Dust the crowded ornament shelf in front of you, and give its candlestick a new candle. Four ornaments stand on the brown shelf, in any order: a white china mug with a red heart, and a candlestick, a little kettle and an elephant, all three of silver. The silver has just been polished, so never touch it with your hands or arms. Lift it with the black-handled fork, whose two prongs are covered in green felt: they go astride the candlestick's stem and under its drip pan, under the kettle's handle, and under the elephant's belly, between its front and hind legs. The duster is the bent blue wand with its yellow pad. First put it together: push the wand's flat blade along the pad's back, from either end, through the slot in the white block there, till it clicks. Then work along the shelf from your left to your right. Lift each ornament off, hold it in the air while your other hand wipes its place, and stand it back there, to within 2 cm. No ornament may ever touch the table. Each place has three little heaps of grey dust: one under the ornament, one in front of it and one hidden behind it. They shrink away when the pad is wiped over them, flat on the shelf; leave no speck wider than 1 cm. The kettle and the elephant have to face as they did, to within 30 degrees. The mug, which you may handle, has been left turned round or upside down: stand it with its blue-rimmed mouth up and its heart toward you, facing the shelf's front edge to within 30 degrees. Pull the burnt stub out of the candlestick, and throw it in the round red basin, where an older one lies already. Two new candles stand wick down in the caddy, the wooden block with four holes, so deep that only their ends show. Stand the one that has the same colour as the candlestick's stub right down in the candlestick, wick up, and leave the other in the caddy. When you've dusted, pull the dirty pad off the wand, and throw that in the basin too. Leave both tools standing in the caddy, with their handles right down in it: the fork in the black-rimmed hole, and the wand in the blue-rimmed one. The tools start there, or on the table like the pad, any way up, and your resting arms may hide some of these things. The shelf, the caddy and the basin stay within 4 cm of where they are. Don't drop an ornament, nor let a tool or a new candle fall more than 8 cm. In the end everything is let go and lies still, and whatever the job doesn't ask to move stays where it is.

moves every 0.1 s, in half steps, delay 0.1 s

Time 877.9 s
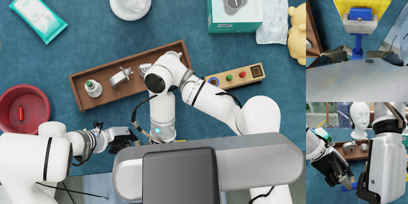C581 R499738250463590523534536413016e549667266 L489743247568528432517584552017e457631248

R500500500500500500489
R500500500500500500489
R500500500500500500489
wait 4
L500500500502500500528
L500500500502500500528
L500500500500500502517
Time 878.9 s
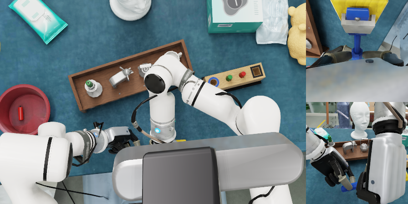C581 R499738250463590523534536413016e549667266 L488743247568529432517583553031e457631248

L500500500500500500505
hold
hold
hold
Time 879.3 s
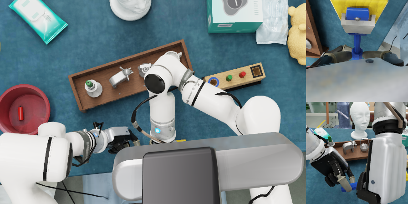C581 R499738250463590523534536413016e549667266 L488743247568529432517583553033e456630248

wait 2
L482492518
L464484537
L459472550498500498509
L469460551497498494509
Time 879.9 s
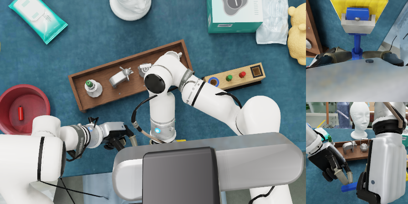C581 R499738250463590523534536413016e549667266 L485740252569527433517584552034e454630248

L481472534498500496507
R496492504508492503490 L491466529495498491510
R491484505514482505490 L503450532489494485510
R489482509515480507490 L500446538491496485507
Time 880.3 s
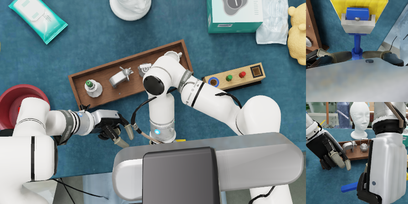C581 R498737250461589524537539416016e549666266 L483732259573519434521585548042e451629248

R489482509515482507490 L503444536491496485515
R489480511517482508490 L502442538491494485515
R489480509517482510490 L503446536491494485509
R489482509517480510490 L503446536491494485500
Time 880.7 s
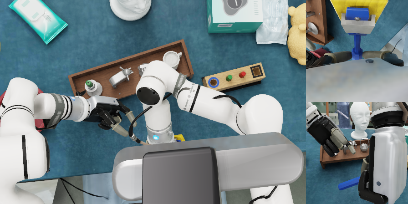C581 R496733252452583528546551428016e548662266 L484719268578504437530585543055e447629249

R489482509517480508490 L503444536491494485500
R489480511515482507490 L503446536491496485500
R489480509515480507490 L503446536491496485500
R489480511517480508490 L505444537489494485500
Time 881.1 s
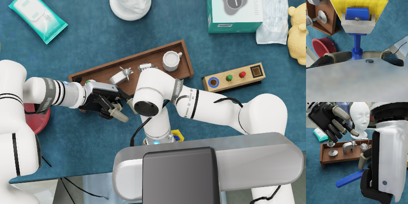C581 R495730253444578529553561441016e548658266 L485707276581491442537585538055e443631250

R487482509515482507490 L505448535491494485500
R487478511519478510490 L502472518497498492500
R485474511523472512490 L500494504
R485472513523470512490
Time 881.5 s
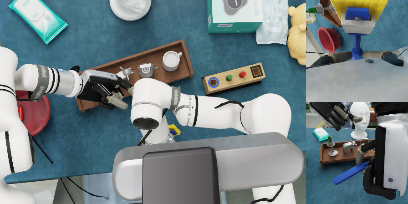C581 R493726255435570529558571459016e549654267 L486701280581484444542583536055e441633250

R485472513523472512490
R485472513525472512490
R483472512525472512490
R483470512523472510490
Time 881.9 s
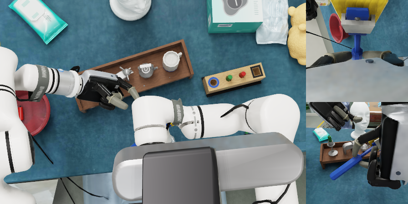C581 R490721257424560525558580483016e550649266 L486701280581484444542583536055e441633250

R485470513523472510490
R485472513525470512490
R485472511525470512490
R489482507513484507490
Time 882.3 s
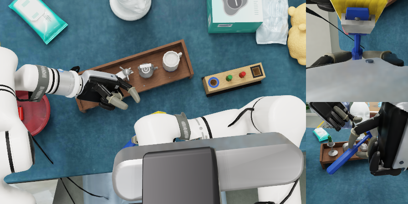C581 R488716259417552518554584506016e551645266 L486701280581484444542583536055e441633250

R491484507511486507490
R489482509515482507490
R491482509515484507490
R493488505508492505490
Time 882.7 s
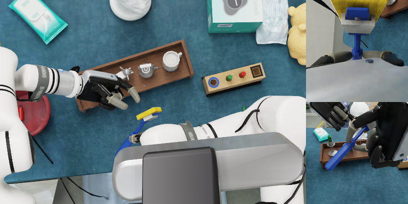C581 R486713260413547512548585520016e553643266 L486701280581484444542583536055e441633250

R493488505508492505490
R493486505509488507490
R491486507511486507490
R491486507512488505490
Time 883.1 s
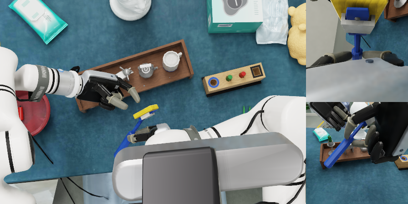C581 R485711261410543507543585530016e554642266 L486701280581484444542583536055e441633250

R493488505508490505490
R496492502504496504490
R498496502
R498496502
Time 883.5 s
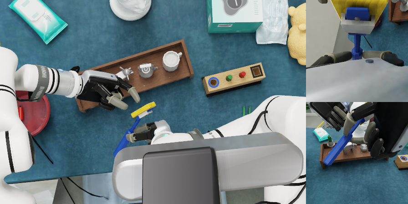C581 R485710261409541505540585535016e555642266 L486701280581484444542583536055e441633250

R498496504
R498496502
hold
hold
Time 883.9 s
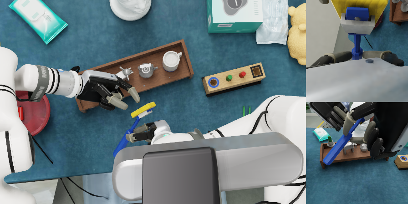C581 R484710261409541505540585535016e556642266 L486701280581484444542583536055e441634250

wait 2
L513498493494502497500
L523498486490504495500
L526500484490504495500
L521500488492504495500
L519498492494504495500
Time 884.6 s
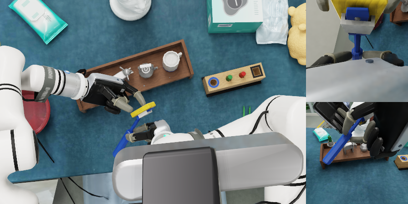C581 R484710261409541505540585535016e556642266 L490701277579478443545584530055e442635251

L511498495
L508498497
L511496495
L513494493
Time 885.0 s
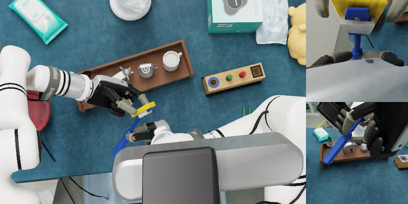C581 R484710261409541505540585535016e556642266 L492701276578476443546584528055e443636251

L513494493
L508496497
L504498500500498500489
L502500502500498500489
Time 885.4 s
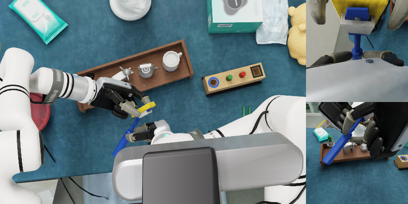C581 R484710261409541505540585535016e556642266 L494700275579476443546584528055e444634251

hold
hold
hold
hold
L500498500500500500460
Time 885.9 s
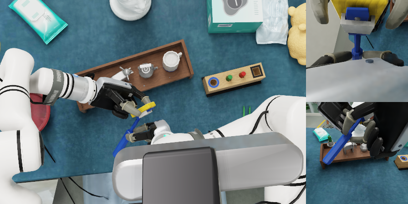C581 R484710261409541505540585535016e556642266 L494700275579476443546584528051e444634251

L500498500500500500460
L500500500500500500472
L500500500500500500472
L500500500500500500472
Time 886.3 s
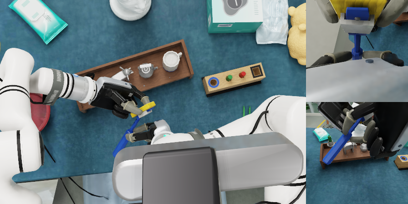C581 R484709261409541505540585535016e555642266 L494700275579476443546584528034e444634251

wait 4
R490508495 L510492505
R481514490 L517486510
R481514488 L517486508
R487512491 L515490507
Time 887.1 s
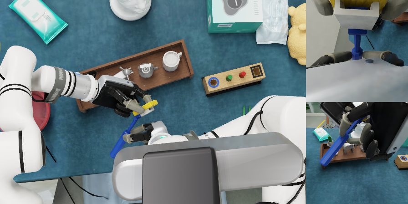C581 R482711260409540506539585535016e553643266 L496698276579476443546584528034e445633250

R487512493 L513490507
R487512491 L515488507
R489510493 L512492505
R489510493 L512492505
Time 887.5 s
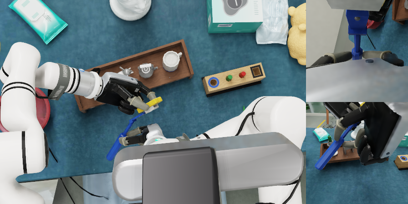C581 R480713259409540506540585535016e550644266 L499697278579476444546584528034e447633250

R488510495 L512492505
R488510495 L512492505
R492506495 L508494503
R498504498 L504498500
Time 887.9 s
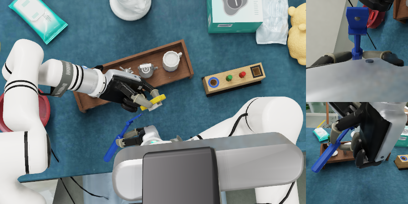C581 R478714258409540506540585535016e548645266 L500695279579476443546584528034e447633250

hold
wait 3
R518522498492506497490 L474514500507500507490
R536544497486512495490 L448528501513498515490
R549556497483516492490 L431536505514494521490
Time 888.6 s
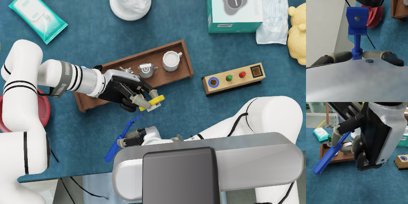C581 R480717258409541507541586531016e549646266 L498697278579480442544584531034e447632250

R530536497488510495490 L457522504509496513490
R530534497488510497490 L458520502509496513490
R538544498484514496490 L444528501515498515490
R548554499482516494490 L429536505516496520490
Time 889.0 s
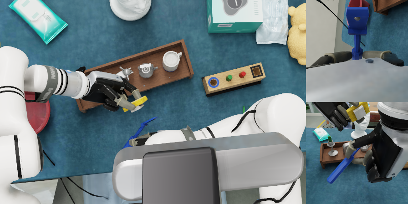C581 R489727258412546511547586517016e555652267 L486703279582496442533585541034e445628248

R528534499488510497490 L455522504509496513490
R534530505492510495490 L453522504509496513490
R545534512495510493490 L443530503513498515490
R559544516493510489490 L431536503514494519490
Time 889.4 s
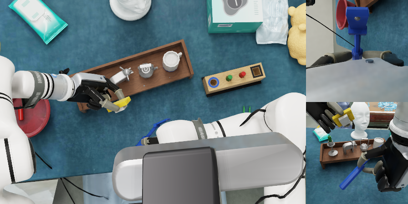C581 R496734259415550515551585507016e561657267 L475709280582509444524584549034e443625247

R535528511495506493490 L454522502509496513490
R534512525505502494490 L455520504509496513490
R545504538513496491490 L443528503513496515490
R558506548517494488490 L429536503514494519490
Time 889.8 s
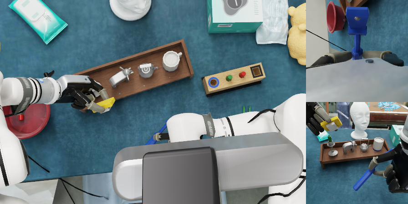C581 R505738263418554516556582508016e566658266 L465714280581523446514582556034e441623246

R537504532511498493490 L454522502509496511490
R531496531513496493490 L456522502509496511490
R535492537517490492490 L443528503515496515490
R542490548521490490490 L431534503514494519490
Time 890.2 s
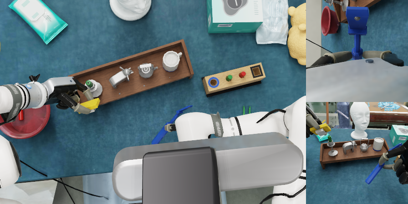C581 R512738271420557518560578519016e570656266 L455720280579535450506577564034e438622244

R527494531513494493490 L455522504509494511490
R525494529513494493490 L456522502509494511490
R533494535517490492490 L446528501513496515490
R540492544521488490490 L434534502514494517490
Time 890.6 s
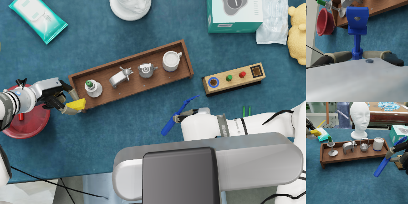C581 R518737278422559520562572531016e573653265 L444725281576548455497571570034e435621243

R525494529513494495490 L458520502509494511490
R523496528513494495490 L458520502509494511490
R529496535517490492490 L445528503513498515490
R536494542521490490490 L432534501512492517490
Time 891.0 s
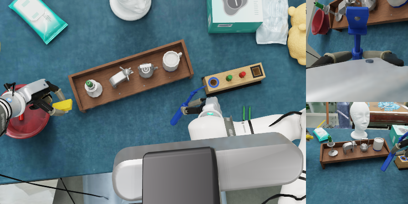C581 R523736284423561521563565543016e576652264 L434730281570559461489564576034e430621242

R524496526515494493490 L458522500509494511490
R524498524513494493490 L460522500509494509490
R527498531517490492490 L447528503513496513490
R534496539521490490490 L432534501515492515490
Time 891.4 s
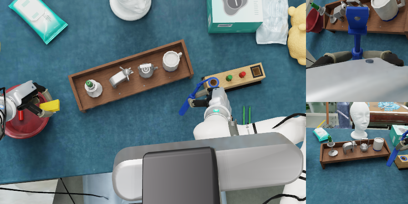C581 R529736291425562524563556554016e578651263 L423736282564569467482555581034e424623241

R522498524513494495490 L460520500509492509490
R520498520513494495490 L462520500507492509490
R524498524517490492490 L448530501513498515490
R531498531521488490490 L434536498515494515490
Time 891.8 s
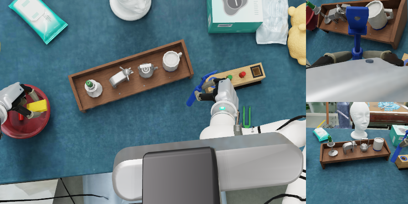C581 R533735296427563526562546563016e580652262 L413741283557578475475545586034e420627242

R520498520513494493490e515512495 L458524496507492509490
R521500516513494493490 L460526498507494509490
R522500520519490492490 L450536501513498513490
R528502519521488490490 L442542496513496515490
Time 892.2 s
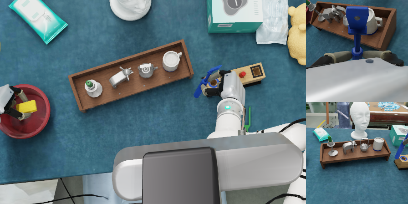C581 R537735300428563529561537571016e582654262 L405746283552584482470537588034e417634244

R529504517523486488490 L466552497507496509490
R531504517527484487490 L486566499
R533506513529484487490 L498546498500500500528
R531508511529484487490 L500516498500500500528
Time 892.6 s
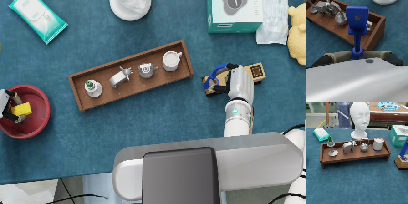C581 R544735304430563534554515583016e585661260 L399758282548587486466532588034e414645246

R527522509523486488490 L498498502502500500520
R519536508519490490490 L498500500500500500506
R512526503511496495490
R504508500
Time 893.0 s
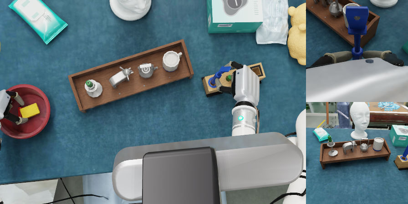C581 R547740305432563537548501587016e586668258 L399757283548587487466531589049e414646246

R502498502 L500480500
L500464500
L498460502
L498478498
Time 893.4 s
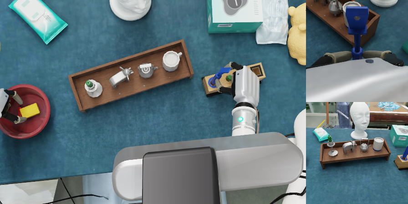C581 R548741306432563537548500588016e586669258 L399752283548587487467531589049e414642245

L498482498
L498482496
L496480500
L498486498
